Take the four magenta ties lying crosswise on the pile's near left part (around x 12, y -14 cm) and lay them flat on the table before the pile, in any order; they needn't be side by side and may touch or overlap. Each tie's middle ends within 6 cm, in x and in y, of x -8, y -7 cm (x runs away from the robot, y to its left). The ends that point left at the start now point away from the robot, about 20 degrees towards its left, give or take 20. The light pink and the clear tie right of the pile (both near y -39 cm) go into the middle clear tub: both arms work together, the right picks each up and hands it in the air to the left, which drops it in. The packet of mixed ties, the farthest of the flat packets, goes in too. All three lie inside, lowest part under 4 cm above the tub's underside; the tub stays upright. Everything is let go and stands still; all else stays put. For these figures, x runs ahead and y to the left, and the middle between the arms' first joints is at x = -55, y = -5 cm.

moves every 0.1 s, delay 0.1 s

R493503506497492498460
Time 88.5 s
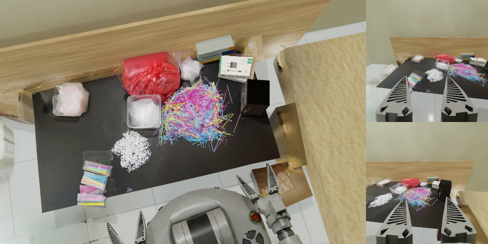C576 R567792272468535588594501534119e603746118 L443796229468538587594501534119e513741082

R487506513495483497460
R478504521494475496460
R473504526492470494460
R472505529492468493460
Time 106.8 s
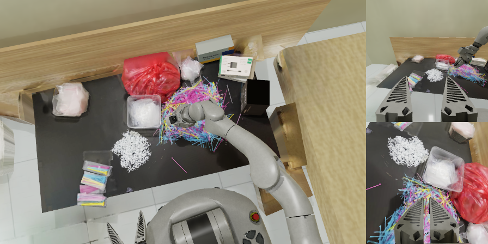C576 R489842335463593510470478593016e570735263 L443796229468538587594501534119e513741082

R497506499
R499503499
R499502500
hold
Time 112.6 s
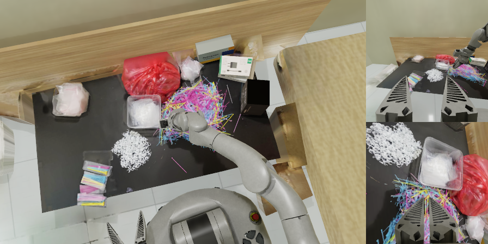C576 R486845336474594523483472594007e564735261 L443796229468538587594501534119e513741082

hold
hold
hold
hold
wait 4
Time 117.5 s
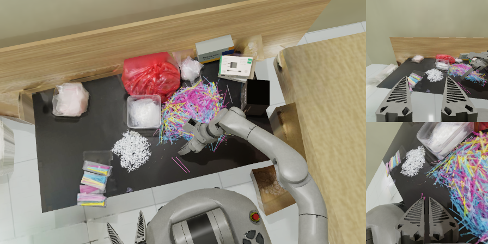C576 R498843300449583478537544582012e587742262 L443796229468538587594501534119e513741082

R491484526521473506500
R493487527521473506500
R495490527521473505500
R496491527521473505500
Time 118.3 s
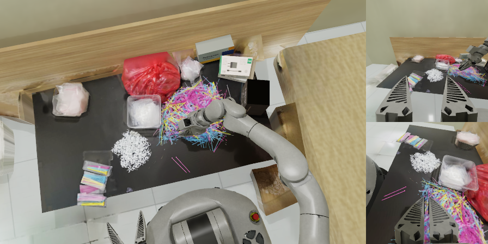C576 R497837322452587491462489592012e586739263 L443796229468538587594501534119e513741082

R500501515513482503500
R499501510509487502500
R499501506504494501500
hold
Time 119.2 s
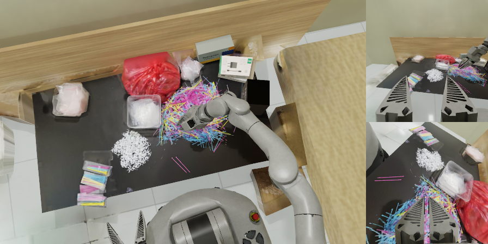C576 R496838327451587493447476581012e581742261 L443796229468538587594501534119e513741082

R492511500496508500500
R492512500497505500500
R494510499
R494507497
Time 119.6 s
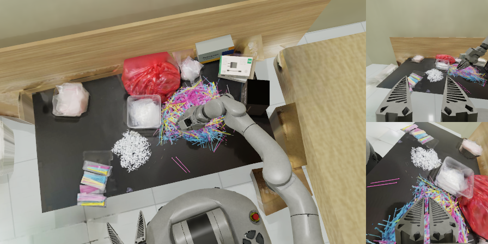C576 R494842327451587494454480586012e577745260 L443796229468538587594501534119e513741082

R496503498
R498501499
hold
hold
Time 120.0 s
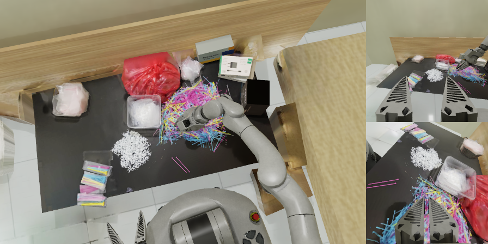C576 R493843327451587494454480586012e574746259 L443796229468538587594501534119e513741082

hold
hold
R500500500500500500493
R500500500500500500493
hold
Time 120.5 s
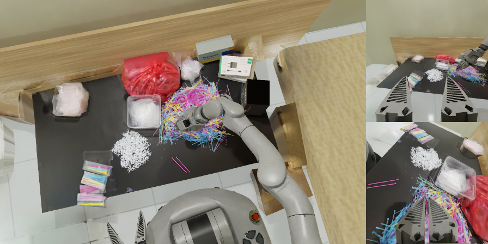C576 R493843327450587494454480586003e574746259 L443796229468538587594501534119e513741082

hold
hold
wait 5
R498494499501500499500
R497488498501501498500
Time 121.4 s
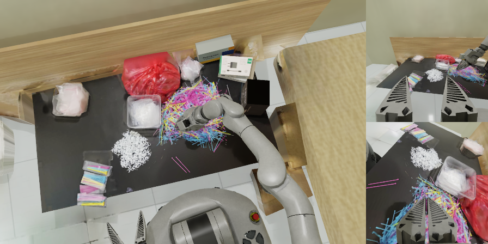C576 R492843325451587493453480586003e576744260 L443796229468538587594501534119e513741082

R497480500503502496500
R497476500504502495500
R498476494502510495500
R500478489500518496500
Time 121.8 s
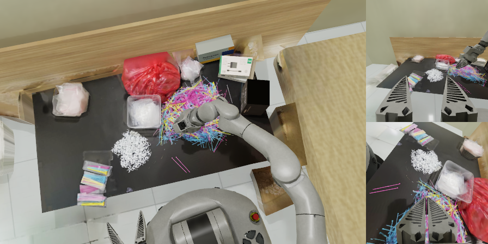C576 R490835323455589499458480589003e585737264 L443796229468538587594501534119e513741082

R506488482498526498500
R509495480497531501500
R514505476494532499500e518519492
R517513472492531498500e505530489
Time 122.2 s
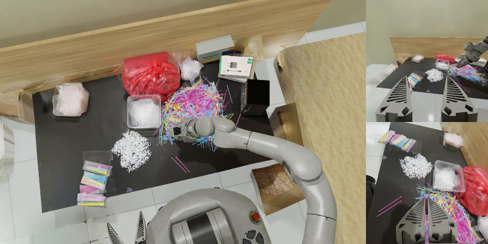C576 R490830316456589513498484599003e593735264 L443796229468538587594501534119e513741082

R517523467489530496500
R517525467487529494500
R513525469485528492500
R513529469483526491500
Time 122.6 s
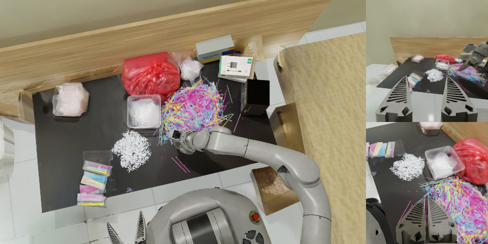C576 R494835306467593515541500591002e587746260 L443796229468538587594501534119e513741082

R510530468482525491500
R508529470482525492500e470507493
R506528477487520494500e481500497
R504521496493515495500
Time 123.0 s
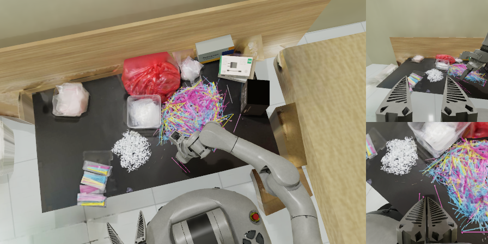C576 R497846293479598501569514571002e576752256 L443796229468538587594501534119e513741082

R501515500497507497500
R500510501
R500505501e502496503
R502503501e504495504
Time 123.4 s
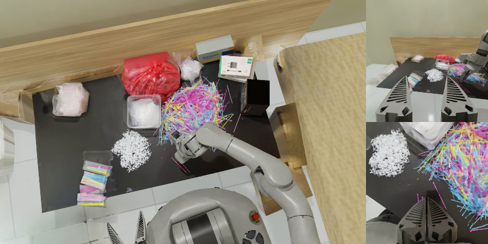C576 R497852292482598498574515566002e573752255 L443796229468538587594501534119e513741082

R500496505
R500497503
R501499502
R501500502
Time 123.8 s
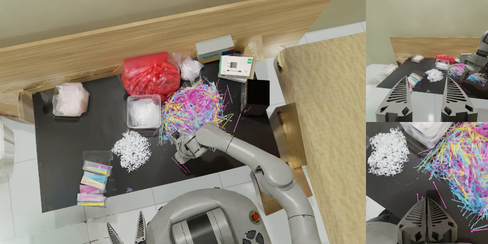C576 R497851293482598499574514566002e573751256 L443796229468538587594501534119e513741082

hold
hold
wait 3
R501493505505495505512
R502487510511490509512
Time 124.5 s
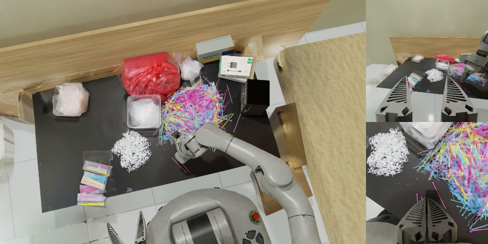C576 R497850294480598502571514569006e579751256 L443796229468538587594501534119e513741082

R505490515516486514508
R506495516518483516500
R509500513517484515500
R509504511515486513500
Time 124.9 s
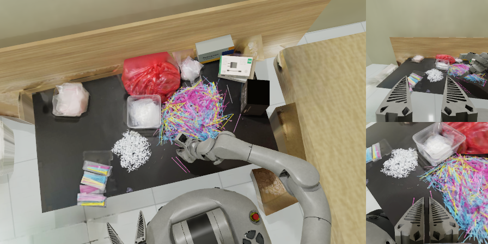C576 R497846302457589519551507586013e599753254 L443796229468538587594501534119e513741082

R508505507511489510500
R505503506508492508500
R503502503504497504500
R503502499
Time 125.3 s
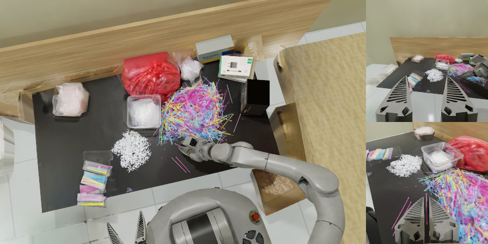C576 R499847305445580524540500592013e612754249 L443796229468538587594501534119e513741082

R501501498
R501501498
R501501498
R501501499
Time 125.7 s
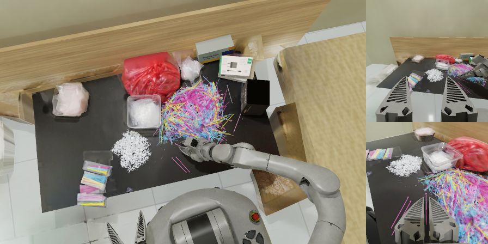C576 R499848305446581524540500592013e613754249 L443796229468538587594501534119e513741082

R500501500
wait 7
R499501500
R497502501
R496504502
R495505502
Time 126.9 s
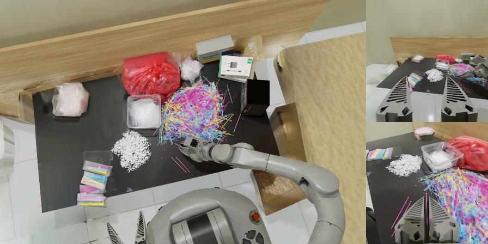C576 R498848305446580524541501591013e612755249 L443796229468538587594501534119e513741082

R497506501
R498507499
R501506498
R502504497
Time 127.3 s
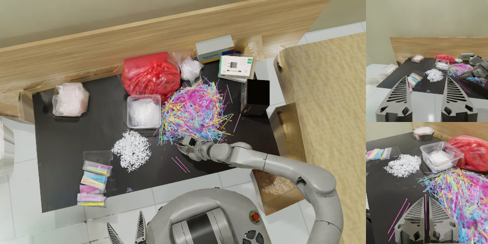C576 R497850306445580524541501591013e611755249 L443796229468538587594501534119e513741082

R503504497
R503504497
R502504496
R502503496
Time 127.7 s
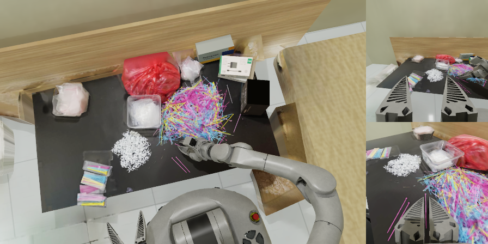C576 R498851306446580524541500591013e611755249 L443796229468538587594501534119e513741082

R502503496
R502503497
R502503497
R502503496
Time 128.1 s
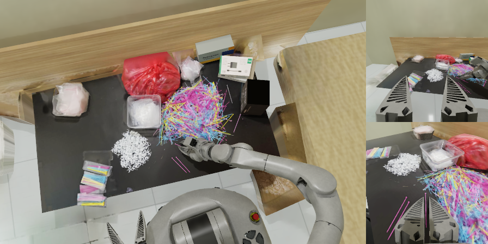C576 R498851306446580524541500591013e612756248 L443796229468538587594501534119e513741082

R503504496
R503504496
R502503497
R501502497
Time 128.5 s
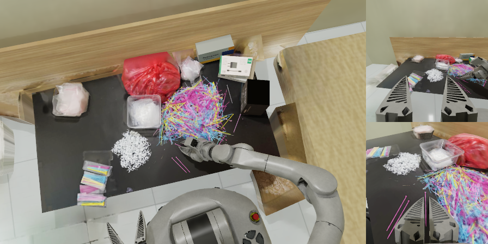C576 R499851306445580524541500591013e612756248 L443796229468538587594501534119e513741082

R501502497
R501502497
R501502496
R501502497
R501502497
R501502498
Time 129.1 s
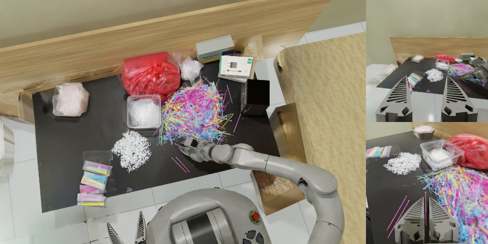C576 R499851306445580524541500591013e613756248 L443796229468538587594501534119e513741082

R501502498500499500487
R501502497500499500487
R502501501
R502501502
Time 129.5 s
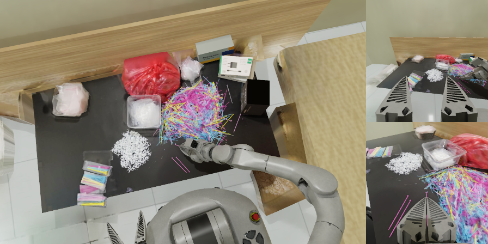C576 R499852304445580523539501592000e613756248 L443796229468538587594501534119e513741082

R502501502
R502501502
R502496501
R502491501
R503491489500510500500
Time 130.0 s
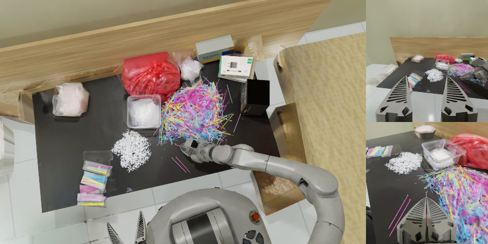C576 R500851304445581523539501592000e614756247 L443796229468538587594501534119e513741082

R504491480500519501500
R507501464499521500500
R507502463499521500500
R503503468499517501500
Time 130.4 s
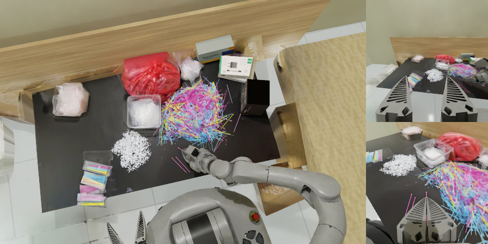C576 R503849295455580539565499576000e616761242 L443796229468538587594501534119e513741082

R500505474499514502500e497522479
R498505486499508501500e497516485
R498507490
R499502499
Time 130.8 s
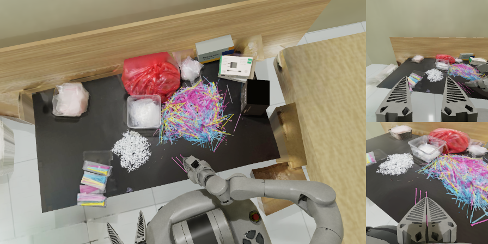C576 R503851288459581543573501568000e616767236 L443796229468538587594501534119e513741082

R500500502
R499499502
R499499502
R499498503
R499498503
R499499502
